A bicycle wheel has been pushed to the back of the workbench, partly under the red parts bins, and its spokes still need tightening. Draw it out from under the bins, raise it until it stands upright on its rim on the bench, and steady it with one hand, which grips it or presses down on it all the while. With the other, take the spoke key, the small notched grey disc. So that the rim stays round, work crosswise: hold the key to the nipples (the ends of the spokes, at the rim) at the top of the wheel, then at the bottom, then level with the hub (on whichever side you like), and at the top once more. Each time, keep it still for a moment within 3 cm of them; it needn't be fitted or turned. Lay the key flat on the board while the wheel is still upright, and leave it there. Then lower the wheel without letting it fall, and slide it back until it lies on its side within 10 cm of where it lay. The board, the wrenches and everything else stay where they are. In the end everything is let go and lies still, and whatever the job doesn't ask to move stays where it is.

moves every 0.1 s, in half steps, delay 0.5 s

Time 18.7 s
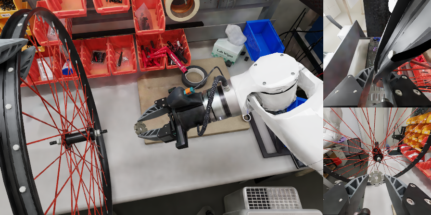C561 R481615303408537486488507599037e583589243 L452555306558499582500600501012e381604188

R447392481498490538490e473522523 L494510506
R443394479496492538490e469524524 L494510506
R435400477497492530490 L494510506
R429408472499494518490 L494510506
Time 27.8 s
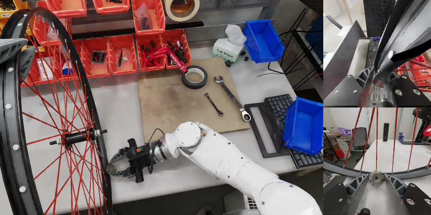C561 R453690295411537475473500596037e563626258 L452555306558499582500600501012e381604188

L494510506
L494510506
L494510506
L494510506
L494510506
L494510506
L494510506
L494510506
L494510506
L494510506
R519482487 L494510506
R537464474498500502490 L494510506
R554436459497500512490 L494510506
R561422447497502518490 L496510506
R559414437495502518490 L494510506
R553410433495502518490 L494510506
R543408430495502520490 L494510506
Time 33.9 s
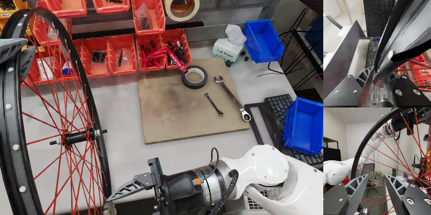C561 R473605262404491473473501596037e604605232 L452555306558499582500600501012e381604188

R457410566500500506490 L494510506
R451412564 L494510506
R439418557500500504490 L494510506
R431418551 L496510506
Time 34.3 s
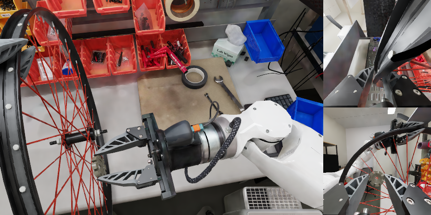C561 R469586277405487473473501596037e593600240 L452555306558499582500600501012e381604188

R445450527 L494510506
R463476510 L494510506
R484494503 L496510506
R494498500 L494510506
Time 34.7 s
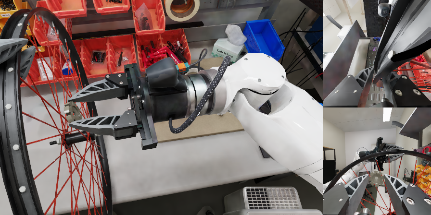C561 R461568291405483474474501596037e578594247 L452555306558499582500600501012e381604188

L494510506
L494510506
L494510506
L496510506
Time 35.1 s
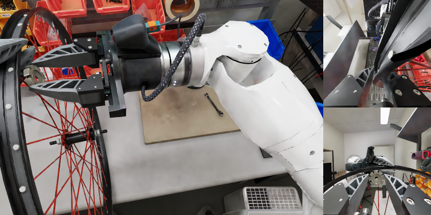C561 R453561295405483474473501596037e566592251 L452555306558499582500600501012e381604188

L494510506
L494510506
L496510506
L494510506
L494510506
L496510506
L496510506
L494510506
L494510506
L496510506
L496510506
L494510506
L494510506
R516504505 L496510506
R531508512 L496510506
R549526524500504492490 L494510506
R554544535499508486490 L494510506
R556544537497510484490 L496510506
R550550535497512482490 L496510506
R544554532497514478490 L494510504
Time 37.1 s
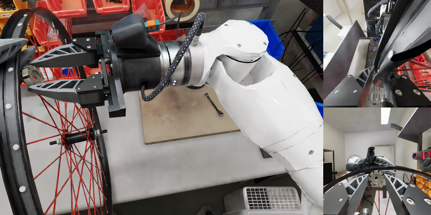C561 R455561295405483472472500596037e567592251 L452555306558499582500600501012e381604188

R543558530497512478490 L494510504
R539558530497512478490 L496510506
R535564530497512478490 L496510506
R535560528497512478490 L496510506
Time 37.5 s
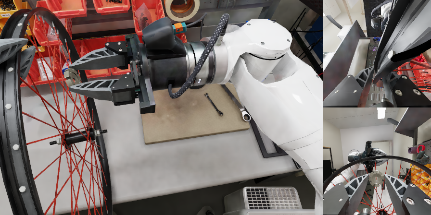C561 R465570301403493478478505597037e572592249 L452555306558499582500600501012e381604188

R533562528497512478490 L496510504
R531564528497512478490 L496510504
R531566528497512478490 L496510504
R529566527497512476490 L496510504
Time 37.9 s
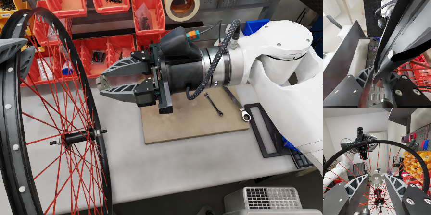C561 R472582307401509486487510599037e576591247 L452555306557499582500600501012e381604188

R529566527497512476490 L496510504
R527566525497512478490e506504498 L496510504
R525568523497512478490e506504500 L496510504
R523566523495510478490 L496510504
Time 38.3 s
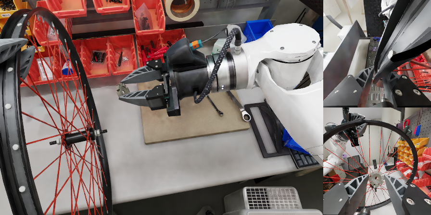C561 R478595312403525494497514599037e579590245 L451555306557499582500600501012e381604188

R523568523495510478490 L496510504
R521568525497512478490 L496510504
R523570523497512476490 L496510504
R521570521497510476490 L496510504
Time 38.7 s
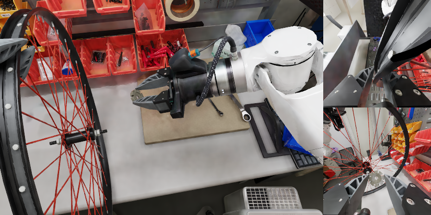C561 R483609317409540502508515599037e579589244 L451555306557499582500600501012e381604188

R519570521497510478490 L496510504
R519572521497512478490 L496510504
R519572519495512476490 L496510504
R517574517495510476490 L496510504
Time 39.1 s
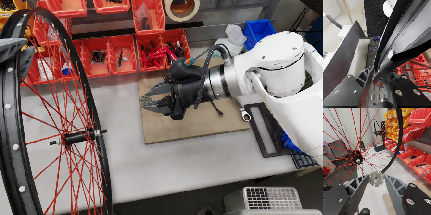C561 R487623322417555507519516597037e578589245 L451555306557499582500600501012e381604188

R517574521497510478490 L496510504
R519574521497510478490 L496510504
R519574519495512476490 L496510504
R517574519495512476490 L496510504
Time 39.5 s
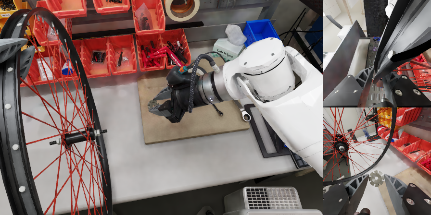C561 R491636326428568512529514594037e576588246 L451555306557499582500600501012e381604188

R515574519497510478490 L496510504
R515576519497510478490 L496510504
R515576517495512476490 L496510504
R515574517495510476490 L496510504
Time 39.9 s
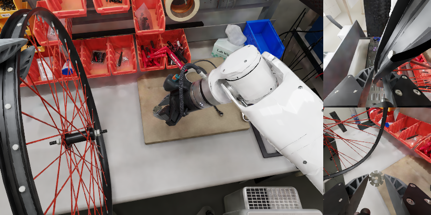C561 R494650330441579516539511591037e571589248 L451555306557499582500600501012e381604188

R511574515497508478490 L496510504
R511574513497510482490 L496510504
R510568508497508484490e457516512 L496510504
R510550508499504488490e462508506 L496510504
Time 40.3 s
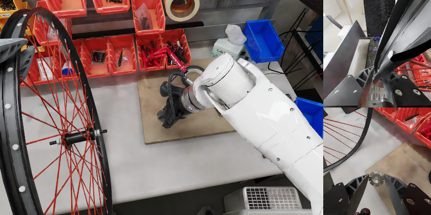C561 R497665334456588518548506588037e564592251 L451555306557499582500600501012e381604188

R508538508500502492490 L496510504
R508534506 L496510504
R506532504 L496510504
R506528502 L496510504
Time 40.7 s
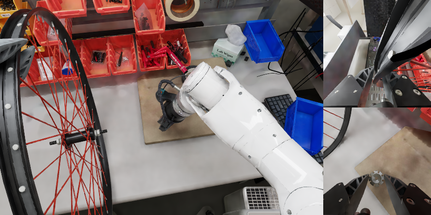C561 R499678336468593518554502584037e557595254 L451555306557499582500600501012e381604188

R506522504 L496510504
R506514502e490498500 L496510504
R506514502e488496499 L496510504
R508512504 L496510504
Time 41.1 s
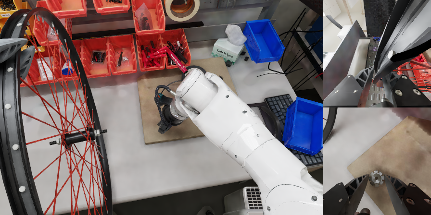C561 R500685337472594519554500584037e553597255 L451555306557499582500600501012e381604188

R504516502 L496510504
R504514502 L496510504
R504512500 L496510504
R504506502500500500514 L496510504
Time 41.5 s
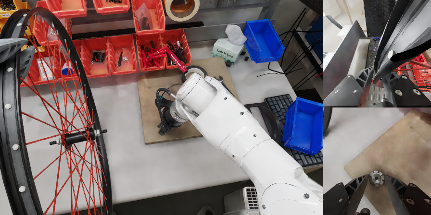C561 R500688337471594518555500584037e553599255 L451555306557499582500600501012e381604188

R504506500500500500514 L496510504
R504504502500500500512 L496510504
R504502500 L496510504
R504502502 L496510504
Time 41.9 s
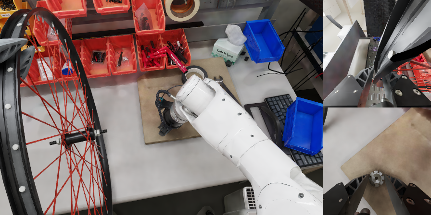C561 R500690338472594519555500584037e552599256 L451555306557499582500600501012e381604188

R506502502 L496510504
R504502502 L496510504
L496510504
L496510504
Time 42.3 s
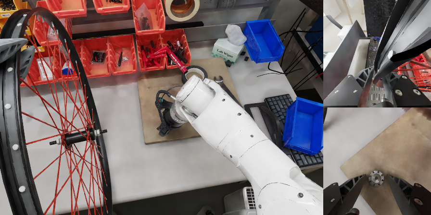C561 R500690337471594518554500584050e552599256 L451555306557499582500600501012e381604188

L496510504
L496510504
L496510504
L496510504
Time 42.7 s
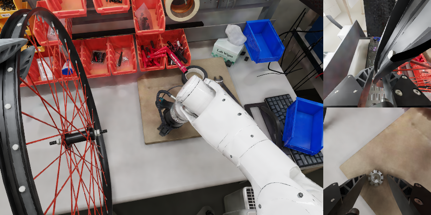C561 R500690338471594518554500584050e553598255 L451555306557499582500600501012e381604188

L496510504
L496510504
R514476495 L496510504
R531450489 L496510504
R546438494 L498510506
R554444495 L502510506
R558450493 L504510506498502502490
R540464496 L502510504
R542466498 L528512507498506508490
R552466493e519470479 L558512511495514514490
R564460495e523468477 L572514512495518516490
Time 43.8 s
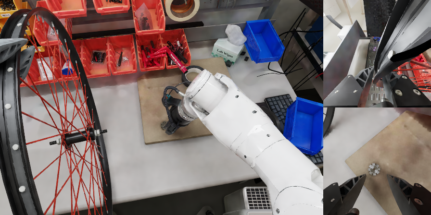C561 R508681336472594518554500584050e558593253 L452555307557499582500600501012e381603188

R562464495 L566516509495514514490
R558468497 L566516503497514514490
R554472497 L568518499497514514490
R552474497 L566520497497512514490
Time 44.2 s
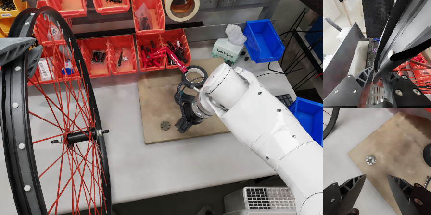C561 R518674334471594518554501584050e563588249 L459556307563503578495600501012e382600190

R550474496 L566522493497512516490
R550476498 L567524491497512516490
R546476500 L565526489497510516490
R544478500 L563528487499510516490
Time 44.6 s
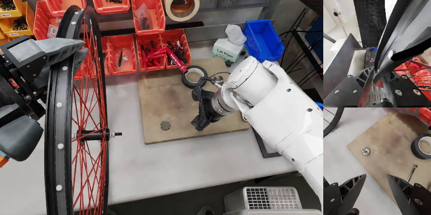C561 R529668334472594518554500584050e568584246 L473557307570510571486599500012e386591195

R542480500 L563528485499510516490
R532484500 L563530485499508516490
R522488501 L563532483499508516490
R516492501 L561532483499508514490
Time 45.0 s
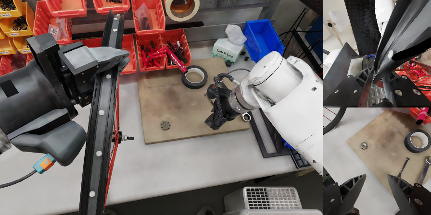C561 R539664333472594518554500584050e572582243 L487560305574518565476597501012e391584199

R510494500 L559534483501506514490
R504496500 L557536483501506514490
L557536481501506516490
L549540480501506518490
